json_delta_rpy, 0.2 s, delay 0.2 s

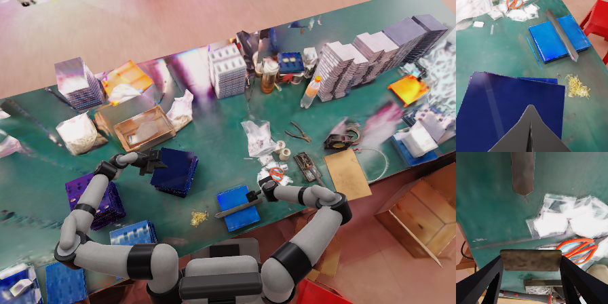R 348 -236 112, 7 -21 -98, 94 34 0, 53. L 427 226 308, -6 -74 -67, -100 8 0, 0. Camera 48 -16 1354, 38 -2 -92, -5 -100 0

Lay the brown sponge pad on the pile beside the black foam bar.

{"right": {"position": {"x": 0.0, "y": 28.8, "z": -0.7}, "rotation": {"roll": -0.3, "pitch": 0.0, "yaw": -0.4}, "grip": 0.54}}
